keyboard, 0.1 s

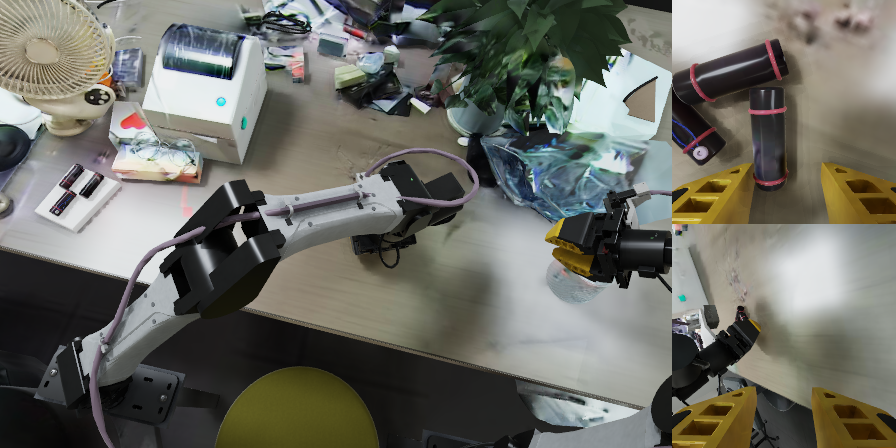R 379 544 235, -61 71 36, 60 70 -38, 33. L 116 685 300, -5 97 25, 98 0 21, 40. Camera 698, 6 90 43, 100 -7 0

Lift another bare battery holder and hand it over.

L> x30
